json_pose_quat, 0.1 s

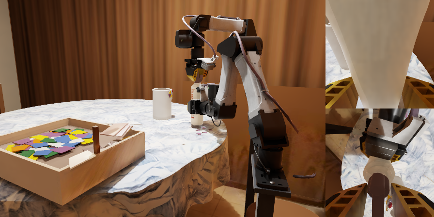R 276 -124 213, -1 -1 -100, 64 77 -1, 33. L 273 -122 90, 57 -82 -10, -82 -57 0, 56. Camera 87 989 326, 30 -93 -22, -95 -30 0
{"right": {"position": [0.276, -0.124, 0.213], "rotation": [0.005, -0.337, -0.941, 0.005], "gripper": 0.033}, "left": {"position": [0.273, -0.122, 0.090], "rotation": [0.310, 0.659, -0.343, 0.593], "gripper": 0.056}}

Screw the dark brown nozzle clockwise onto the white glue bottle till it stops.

{"right": {"position": [0.274, -0.125, 0.204], "rotation": [0.007, -0.337, -0.941, 0.013], "gripper": 0.000}, "left": {"gripper": 0.015}}
